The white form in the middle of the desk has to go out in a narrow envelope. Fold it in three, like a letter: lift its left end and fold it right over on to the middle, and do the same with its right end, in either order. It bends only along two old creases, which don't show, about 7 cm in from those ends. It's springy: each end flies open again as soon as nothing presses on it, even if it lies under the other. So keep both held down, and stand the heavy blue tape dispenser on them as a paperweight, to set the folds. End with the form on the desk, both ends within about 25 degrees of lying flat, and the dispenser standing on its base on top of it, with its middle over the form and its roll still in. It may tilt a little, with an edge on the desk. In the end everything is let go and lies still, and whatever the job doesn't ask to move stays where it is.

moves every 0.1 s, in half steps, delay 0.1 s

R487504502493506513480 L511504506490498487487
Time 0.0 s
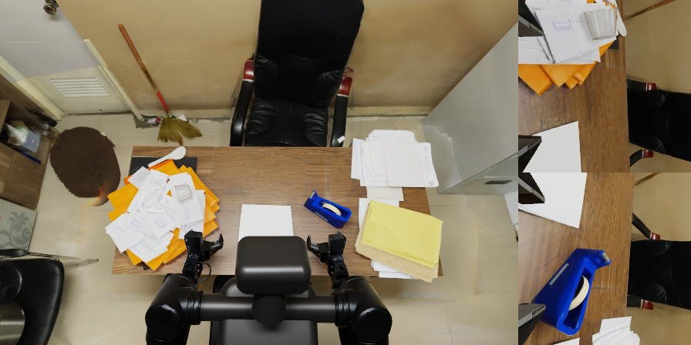C569 R563800303489559580599501514107e573739180 L450802304512559580599498486107e436740182

R473508505485512524480 L523508511478496473487
R459508513483514529466e488534527 L529502528478496471477e491550550
R451508519485514530477e493538533 L533502535480496472484e489558562
R444512518483512529467 L534506536480496475478
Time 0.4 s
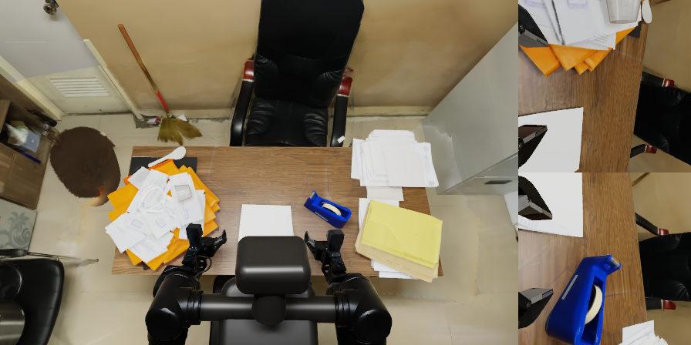C569 R556803303485565574598519504076e569743183 L457805306523567570597477490087e437747188

R444514521483514529478 L537510536478494473485
R442514522485514530467e476536538 L539512538477494472478e524558582
R445516522485514530477e502532538 L536512541478494471485e519552586
R449522518483514529467 L530518541478494473480
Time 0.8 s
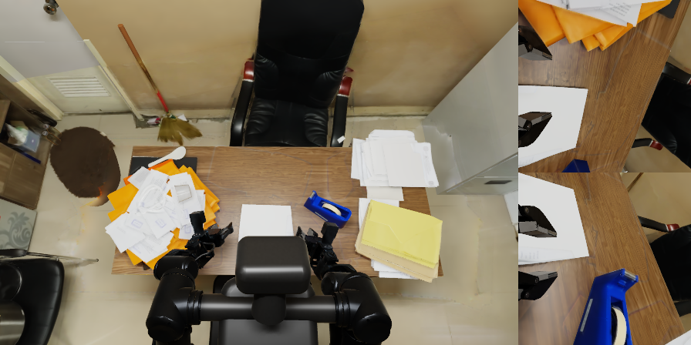C569 R544807306477570567591539490038e564750190 L467807311537573558590456498061e442758203

R449524518483514529477 L533518541477494472487
R448524519483514529483e505526538 L533520541477494469492e501528582
R448526519482512527493e509526539 L526526539476494471500e490522577
R451530519482512527500 L523534536474494472500
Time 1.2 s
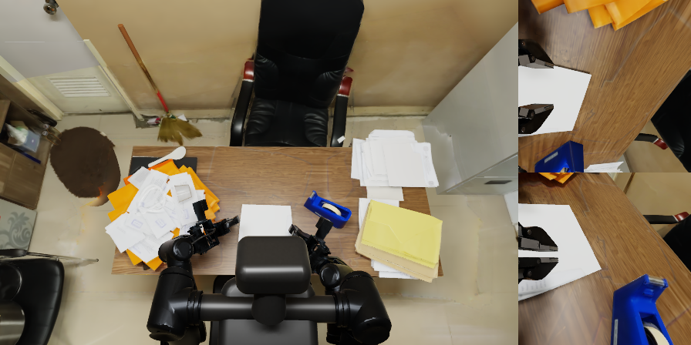C569 R533812309468573561579555475006e564756197 L476812317551572546578438510045e445765219

R454528522485512527500 L520534537477494472500
R469518515490508519500e514514525 L512520525487496482500e485506541
R479518513492506514500e520512522 L503516517489498486500e472502531
R480522512490506513500 L506518511486500486500
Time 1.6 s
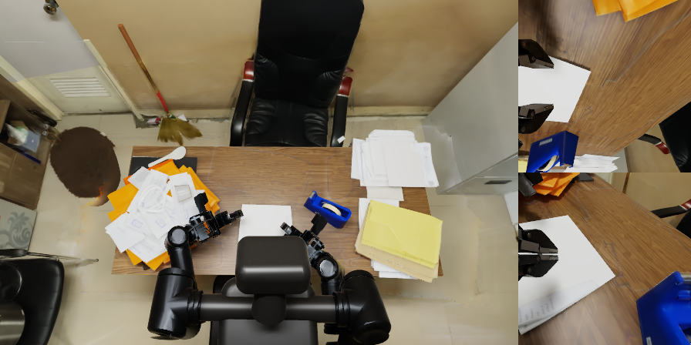C569 R526816312460573556567565463002e564759203 L479817322562569538566428522045e444768231

R479522513490506513500 L507518513486498486500
R479516513493506513500e517510522 L504512513490498487500e469498523
R489514511493506513500e533508521 L497508509496498493500e458494506
R494516506493502510500 L499508496
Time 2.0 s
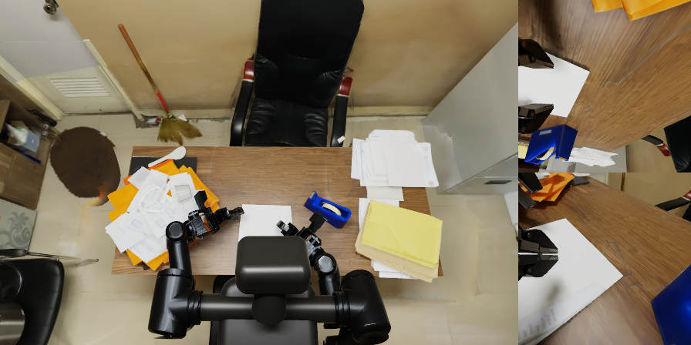C569 R522820315456572554558569456002e565761207 L480819325568565534559424529045e440768236

R497514506493502507500 L506502494
R499510507493504507500e529504517 L503502497e470494496
R497508509494504509500e538502518 Le460492495
R497514503496502507500 L503506491
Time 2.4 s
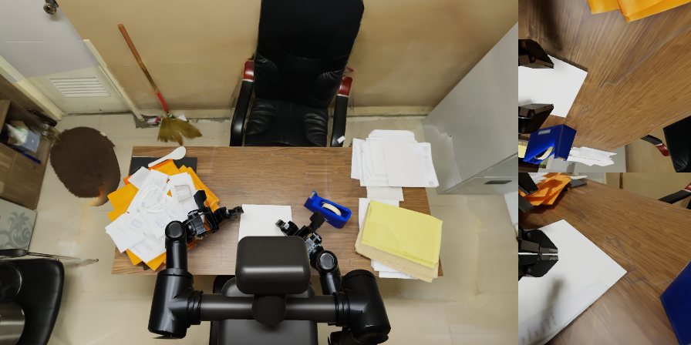C569 R521822316452571552552570451002e569762210 L479820325568565534559424529045e435767235

R496510504497502506500 L506500497
R497504503e521500510 Le472492498
Re521500507 Le469492498
L499502496
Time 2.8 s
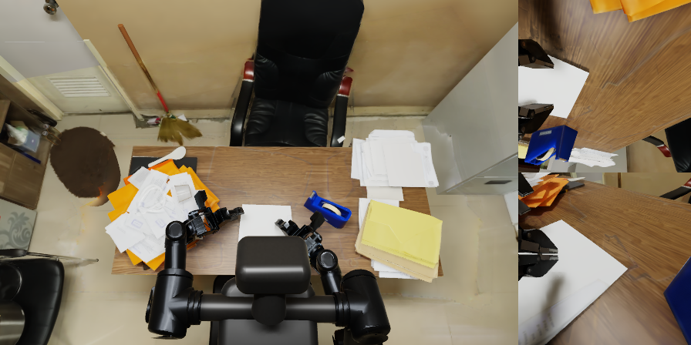C569 R521823317451570551549571449002e573762212 L480820325568566533559424528045e432766235

hold
hold
hold
hold
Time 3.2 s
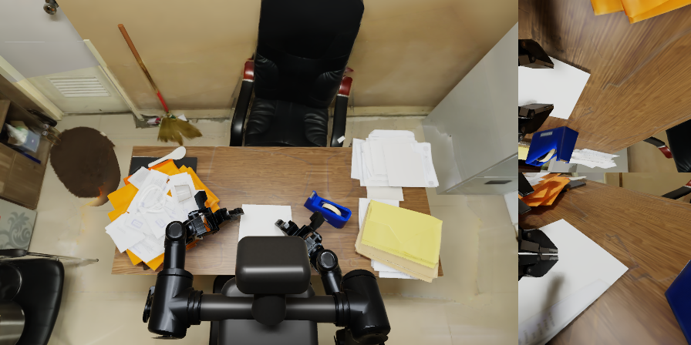C569 R520823316451571551549571449002e574762212 L480820324568566533559425528045e430766235

hold
hold
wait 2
R496504516 L502502513
R493506530 L500504525
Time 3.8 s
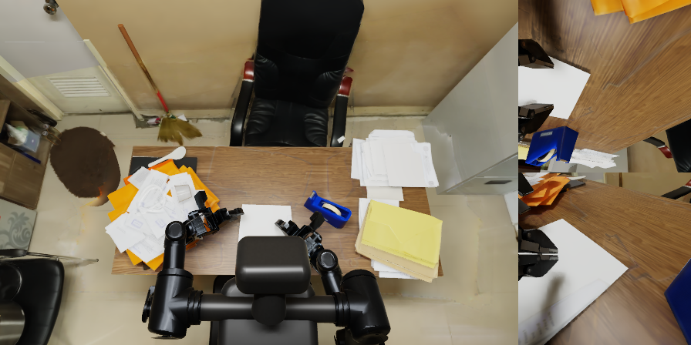C569 R521824317451571551549571449002e575762213 L480820325568566533559424528045e429766235

R493516541e520512548 L498516531
R492526540e528510552 L498526528e474492536
R496528533 L497526523e472490531
R495516523 L497520511
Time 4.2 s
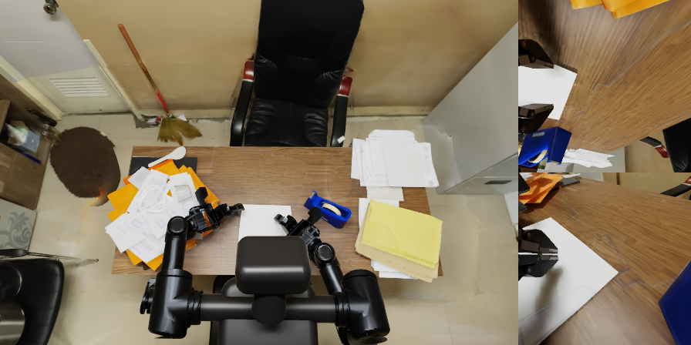C569 R519828324451571551549571449002e577764221 L480823330568565534558424528045e428765240

R499514518 L499518510
R499516513e523500525 L499520510
R499514510e529498525 L500520508
R500514506 L502516507
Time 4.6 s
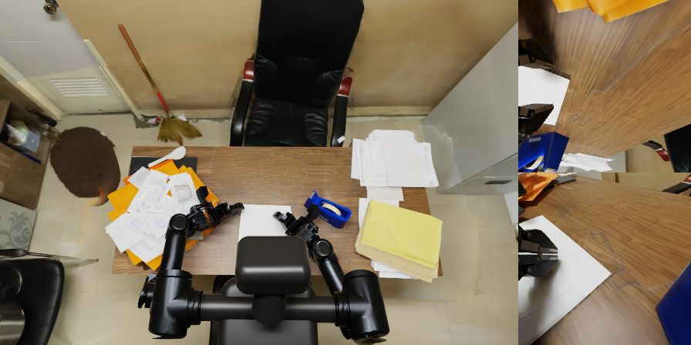C569 R519831327451570551548571449002e578765226 L480827332568565533559424528045e426764244

R499510507 L500512506e486494514
R500506506 L500508506e485494513
R500506503e517498511 L499512501
R501506499e520496511 L501512501
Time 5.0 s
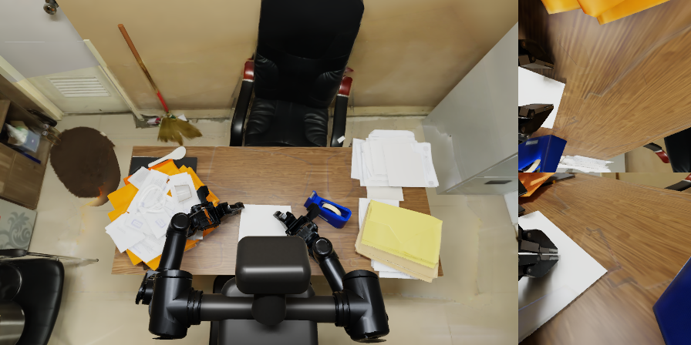C569 R519833328451570551549571449002e581765228 L480829333568565533559424528045e424764245

R503508497 L500514500
R501506499 L500508500
R503504497
R503504497
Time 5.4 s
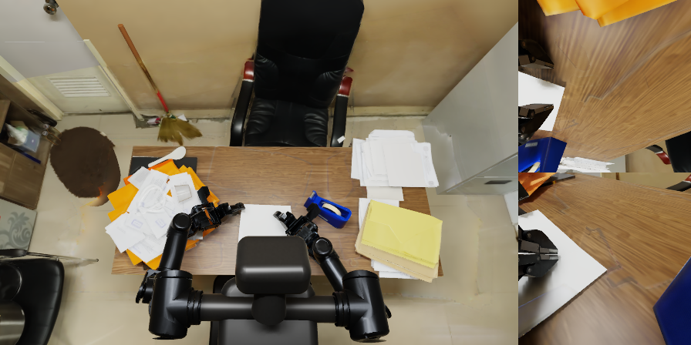C569 R519833328450570551549571450002e583764230 L480831333568565533559424528045e424764246

R503504497
R503504497
R503504497
R503504497
R501504496
R500502497
R500502497499500499505
R500502497499500499505
R500502497499500499505
R501504499500500500505 L507498501
R503504497500500500505 L516498501
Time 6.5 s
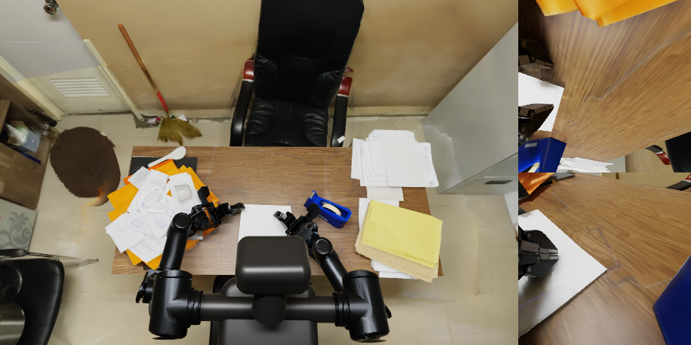C569 R519834328451570551549571449001e583764229 L480831333568566533559425529045e425764246

R501504496499500499505 L530496501
R501504496499500499505 L538494501
R501504496499500499505 L534476500
R500504497499500499505e513496507 L523458500e496500493
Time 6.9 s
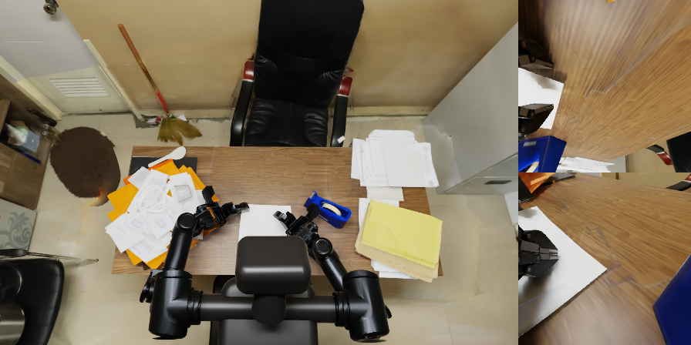C569 R519834328451570551549571450001e583764230 L486830333567566533559425529045e427765246

R500504497499500499505e516496507 L530446501e497500494
R500504497499498499505 L541446501
R500504497500500500505 L538462498
R500504497500500500505 L545476502
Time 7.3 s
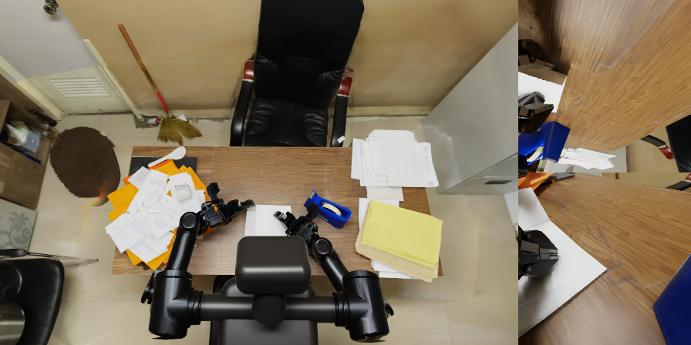C569 R519834328451570551549571449001e585764230 L492820334567566533560425529045e429765244

R500504497499500499505 L561486503e516504510
R500504497499500499505 L554486502e504500513
R500504497499500499505 L545508499500504500493
R500504497499500499505e510498507 L545532502500502500493
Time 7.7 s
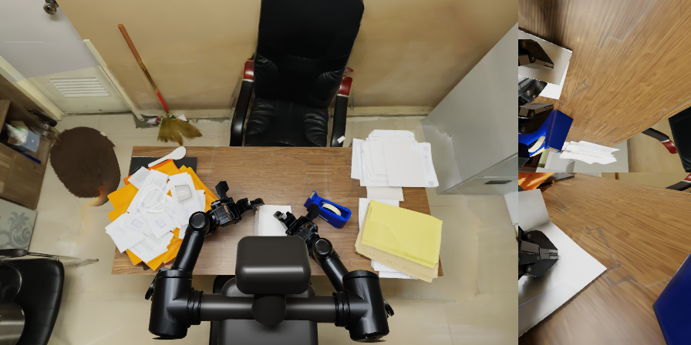C569 R519834328451570552549571449000e585764230 L502818335568566533559425529044e431766246

R500504497499500499505e511498506 L527548501499502499474
R500504497499498499506 L494556500499500499477e482494521
R500504497500498500506 L473550499499500501475e471490516
R500504497500500500506 L473542493500502503486
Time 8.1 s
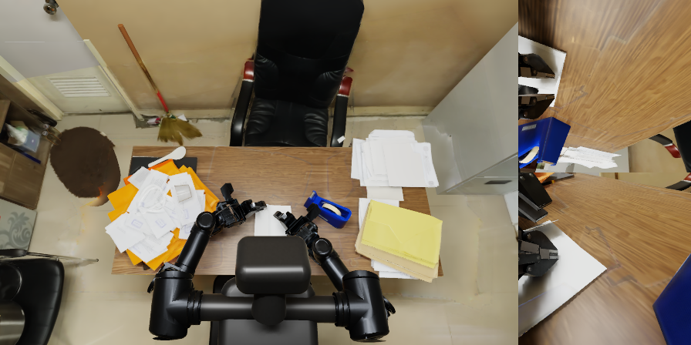C569 R519834328451570552549571449000e586764231 L505828335568565533558424529016e432766249

R500504497499500499506 L486524495500500500493
R500504497499500499506 L491516494
R511480491499500499512 L497508497
R521456487499500499512 L497506497
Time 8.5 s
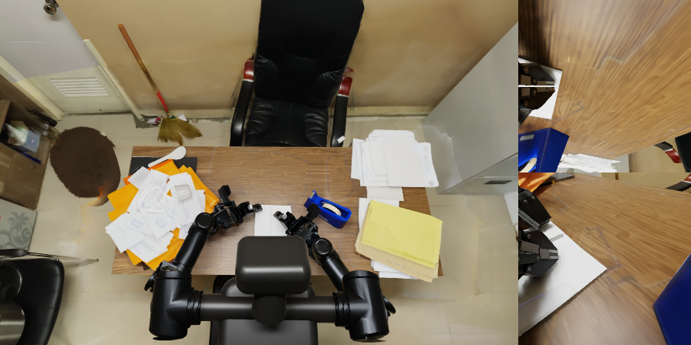C569 R520833328451571551549571449002e587763230 L502832335568565533558424529002e430765250

R538452481504500504526 L497504497e483494506
R548460474509500508520 L497504497e483494506
R555474464507500507512 L497504494
R549484461507500507518 L499504496499500501505
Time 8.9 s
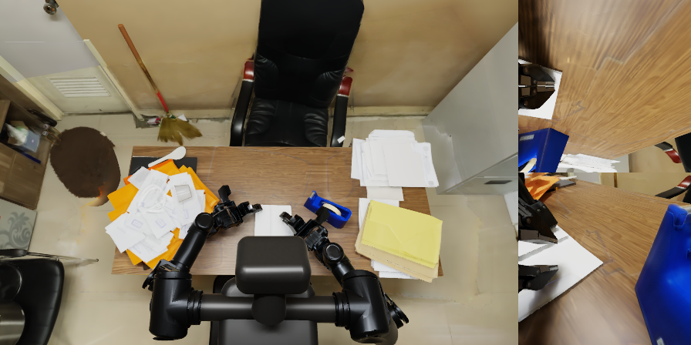C569 R529827323450569553548573451028e594759224 L502832335568565533559424528001e429764251

R541492464506500508516 L497504497499500501505
R535498467504500507511 L497504497499500501505
R527496476506500506500 L497504497500500500505
R515494484 L497504497500500500505
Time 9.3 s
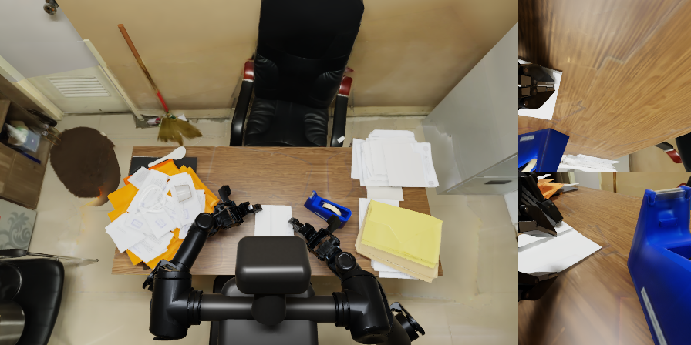C569 R537826316447565555545576453044e601754218 L502832335568565533559424528001e429764251

R507502493 L497504497499500501505
R503504500 L497504497499500501505e486494506
R503508500 L499502499500500500505e486494506
R501504501 L499502499500502500505
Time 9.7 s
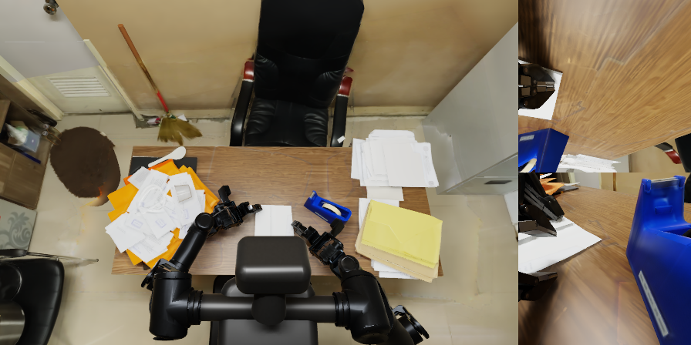C569 R540828313447564556544577454045e603752216 L502832334568565533559424529001e428764251

R499504501 L499502499499500501505
R497500503 L499502499499500501505
R494500506 L499502499500500500505
R493500507 L499502499500500500505
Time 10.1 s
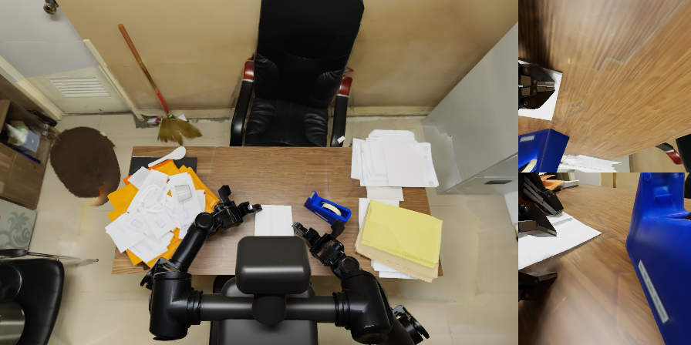C569 R541831312447564556544577454045e603752216 L502832334568566533559424529001e427764252

R493502507 L499502499500500500505
R496502504 L499502499500500500505
R496502501 L499502499500500500505
R497502500 L499502499500500500505
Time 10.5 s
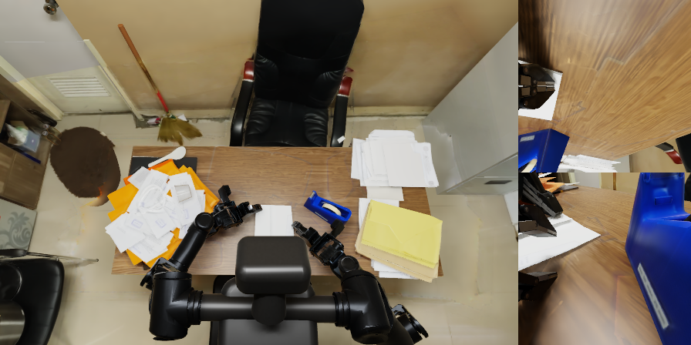C569 R541831313446563556544578455045e602753217 L502832334568565533559424528001e427764252

L499502499500500500505
L499502499500500500505
L499502499500500500505
L499502499500500500505
L499502499500500500505
L499502499500500500505
L499502499500500500505
L499502499500500500505
L499502499500500500505
L499502499500500500505
R492500500 L499502499500500500505
R489498500 L499504499500500500505
R480498500 L499504499500500500505
R472498500 L499504499500500500505
R465496499 L499504499500500500505
R465494499 L499504499499500501505
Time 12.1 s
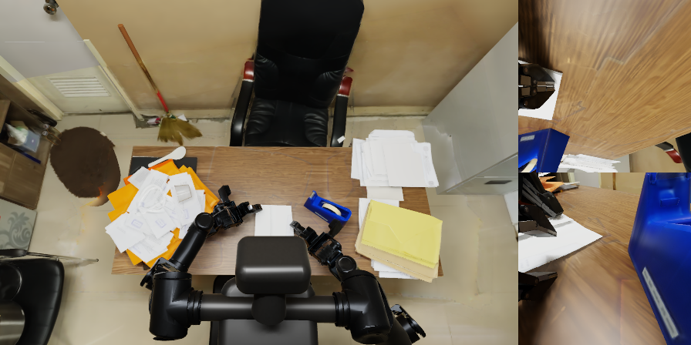C569 R538831314447563557544577454045e601754216 L502832335568565533559424528001e427764252

R465474499 L499504499499500501505
R465454502 L499504499500500500505
R453438508 L499504499500500500505
R444436509 L497504497499500501505
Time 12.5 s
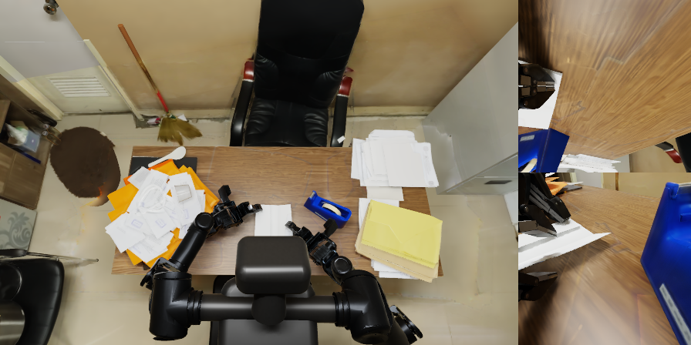C569 R533826313448565555545576453045e599754215 L502832335569565533559424528001e427764252

R456454508 L499504496499500501505
R449470509500498503500 L499504496499500501505
R435478512497500497500 L499504499500500500505
R442472516 L499504499500500500505e489496503
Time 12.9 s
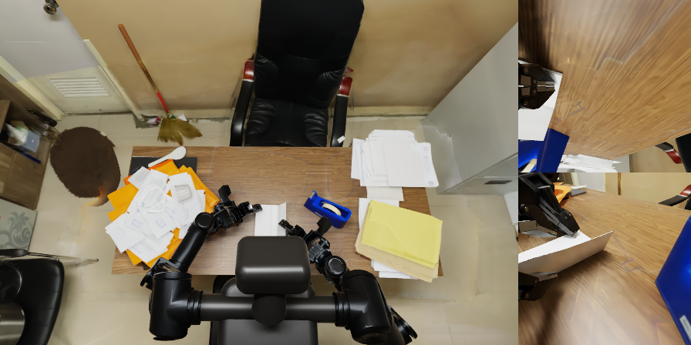C569 R524821313449567554546574452045e595756215 L502832335568565533559424528001e427764252

R445492516500500503493 L499504496500500500505
R442516516497500497493 L499504496500500503505
R446528509496500499474e451524516 L499504496499500501505
R465532505499500501477 L500504497500500500505
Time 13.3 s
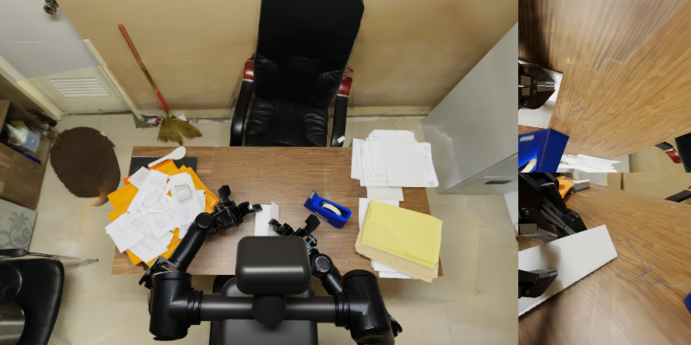C569 R514824314450570552548572450036e588760217 L502832335568565533559424528001e426763252

R482530502501500501475 L500504497500500500505
R487522502501500501486 L500504497499500501505
R490506504501500501494 L500504497499500501505
R493496507 L500504497500500500505
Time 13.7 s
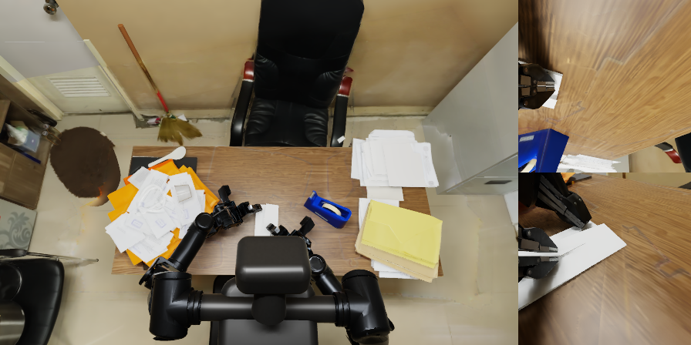C569 R511831313451570551549571449005e583762218 L502832335568565533559424528001e426763252

R494494506 L503486497499508501505
R494494506e510500510 L507470498499516504505
R494494506e511500511 L523462500500526503505
R494494506 L535462507503528500500
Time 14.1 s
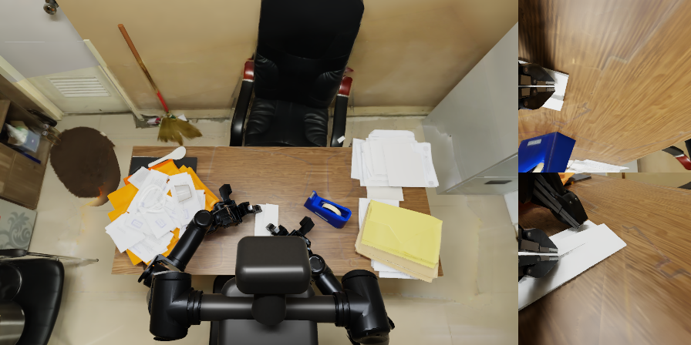C569 R511831313451570551549571449004e584762219 L503831333568568526564427525002e425763255

R496494504 L527476507503520500500
R499494504 L526486505501514499500
R499494504 L524496501500512497500
R500496503 L525494503501512496500
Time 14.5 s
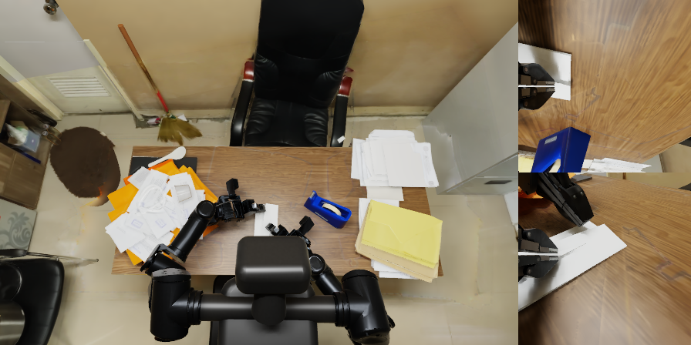C569 R511830314450570552549571450004e584762220 L507828332570569516567428516002e426761262

L520494503501510499500
L516492504501506499500
L513496504
L511500503
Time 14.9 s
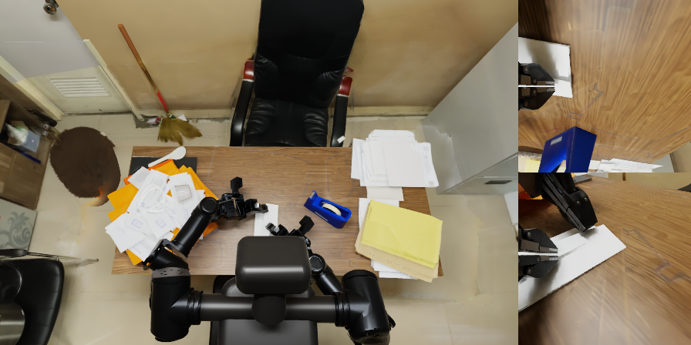C569 R511830314450570552548572450004e585762220 L509829332571570512568428512002e428760266

L513502504
Re510498507 L511500506
Re510498507 L509494506
L507494504
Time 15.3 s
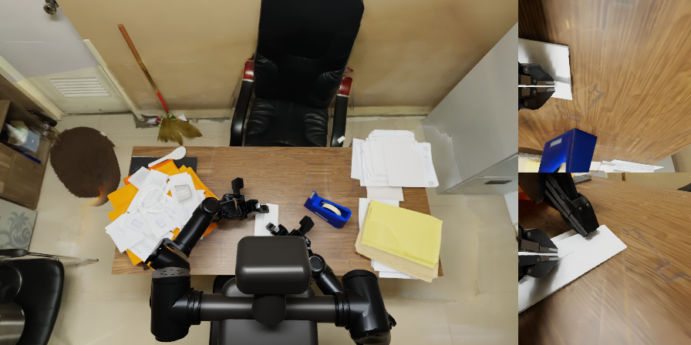C569 R511830314450570552548572450004e585762220 L510831332571569512568428512002e429760267

L506494506
L504494504
L504494504
L506494503
L504494504
L503494503
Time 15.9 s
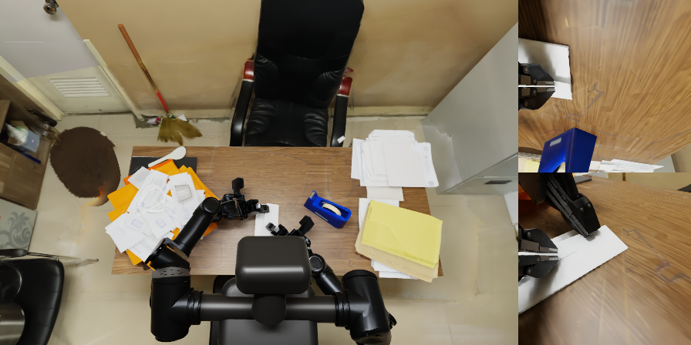C569 R511830314450570552548572450004e586762221 L511830332571569512568428512002e429760267

L503494503
hold
hold
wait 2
R504484499504492496500
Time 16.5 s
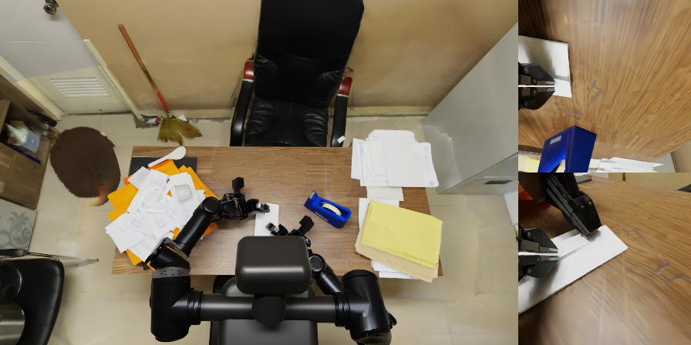C569 R511830314450570552548572450004e587762221 L511830332572569512568427512002e429760267

R508468497506484491500
R524452498508474486500
R535440498511468483500
R551440502514468480500
